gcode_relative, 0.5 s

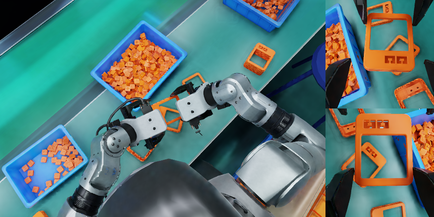R 213 -180 120, 43 48 -76, 90 -28 33, 63. L 231 -111 134, 1 -75 -66, -91 27 -32, 81. Camera 92 -10 776, 21 -20 -96, -68 -74 0

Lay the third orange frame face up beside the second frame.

T1 G91 G1 X0.3 Y0.0 Z0.1 A0.0 B0.0 C0.0 S52.6
T2 G91 G1 X0.4 Y-9.5 Z-10.4 A0.0 B0.0 C0.0 S81.8
